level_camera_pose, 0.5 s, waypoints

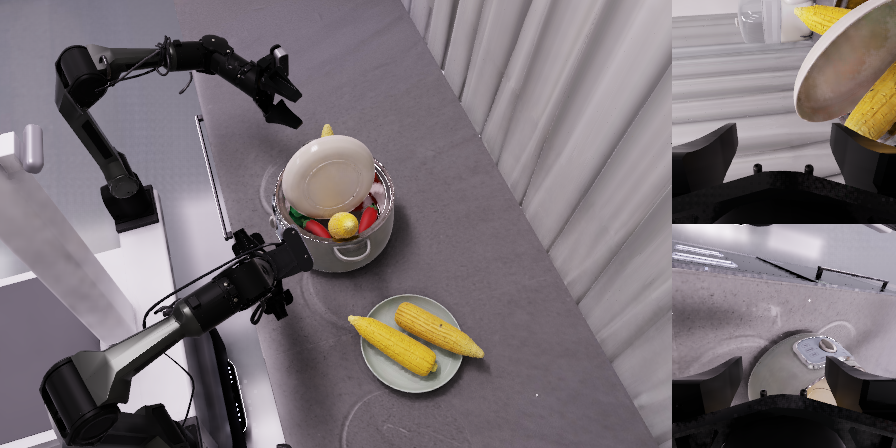R -124 905 479, 2 85 53, -46 -46 76, 82. L -81 816 788, 79 10 -61, -4 99 11, 79. Camera 1073, 0 84 54, 100 0 0
R469726370502585553454454576082 L480704447579510439496599511079

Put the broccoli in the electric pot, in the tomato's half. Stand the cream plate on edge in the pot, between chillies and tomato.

L475708450580520443487598516086
